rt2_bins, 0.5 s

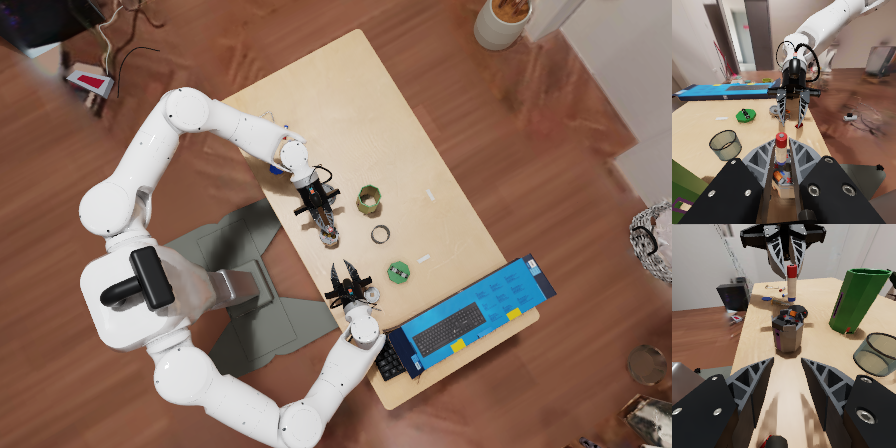R 423 -119 69, 7 86 -51, 100 -9 0, 36. L 442 -6 142, 3 -90 -43, -100 -3 -2, 13. Camera 388 -162 1407, 6 12 -99, 90 -43 0

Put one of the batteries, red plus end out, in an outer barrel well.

0 128 128 128 128 128 128 149 129 121 114 116 129 129 255
